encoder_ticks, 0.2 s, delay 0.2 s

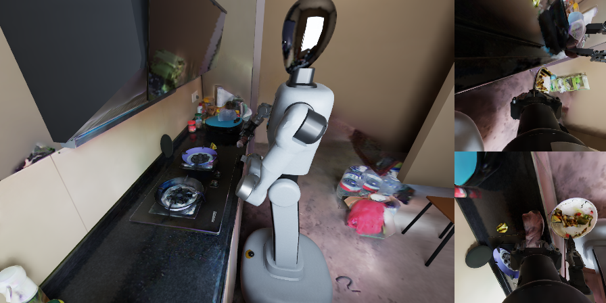R joints -114 62 79 124 154 -6 72, 251 -459 85, 49 11 -87, -85 28 -44, 46. L joints 43 -91 62 -77 -99 9 -23, 142 -398 -52, 0 -81 -58, -31 -55 77, 4. Camera 147 849 728, 14 -87 -48, -99 -16 0
754,2757,2944,3454,3804,1976,2862,46,2540,1008,2753,1172,923,2146,1784,4

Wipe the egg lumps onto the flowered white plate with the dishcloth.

921,2709,2829,3356,3781,2028,2880,1,2540,1008,2753,1172,923,2146,1784,0
